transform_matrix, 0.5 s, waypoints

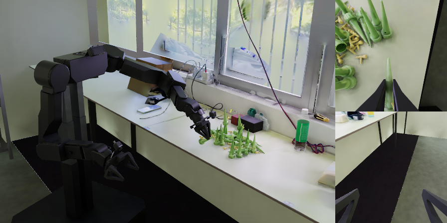R 560 -229 47, 94 0 -34, 0 -100 -2, 99. L 712 216 80, 59 -2 -81, -7 -100 -2, 11. Base. Camera 1425 -1320 829, -49 80 -34, 85 53 0
right matrix: 0.342 -0.005 0.940 0.560 -0.020 -1.000 0.002 -0.229 0.940 -0.019 -0.342 0.047; gripper: 0.099
left matrix: 0.807 -0.068 0.587 0.712 -0.068 -0.997 -0.022 0.216 0.587 -0.022 -0.810 0.080; gripper: 0.011
base: 0.000 0.000 0.000

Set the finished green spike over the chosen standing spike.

left matrix: 0.564 -0.035 0.825 0.713 -0.033 -0.999 -0.020 0.214 0.825 -0.016 -0.565 0.090; gripper: 0.000
base: 0.000 0.000 0.001
